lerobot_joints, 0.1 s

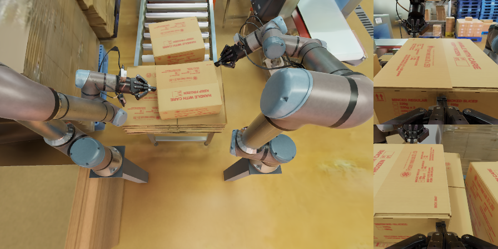R joints 78 -91 119 -101 -45 65, 441 -170 1051, -5 73 -68, 99 10 3, 1. L joints 58 -85 153 -208 -135 -148, 308 149 1040, 10 -89 -45, -99 -10 -3, 0. Camera -182 -2 1822, 36 -1 -93, -2 -100 0
{"right_j1.pos": 77.6, "right_j2.pos": -90.6, "right_j3.pos": 118.8, "right_j4.pos": -101.0, "right_j5.pos": -44.8, "right_j6.pos": 64.6, "right_grip.pos": 1, "left_j1.pos": 58.5, "left_j2.pos": -85.2, "left_j3.pos": 152.8, "left_j4.pos": -208.4, "left_j5.pos": -134.9, "left_j6.pos": -147.6, "left_grip.pos": 0}

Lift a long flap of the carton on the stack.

{"right_j1.pos": 78.0, "right_j2.pos": -90.6, "right_j3.pos": 118.9, "right_j4.pos": -101.6, "right_j5.pos": -44.7, "right_j6.pos": 65.2, "right_grip.pos": 0, "left_j1.pos": 57.8, "left_j2.pos": -84.9, "left_j3.pos": 152.6, "left_j4.pos": -209.0, "left_j5.pos": -134.4, "left_j6.pos": -148.2, "left_grip.pos": 0}
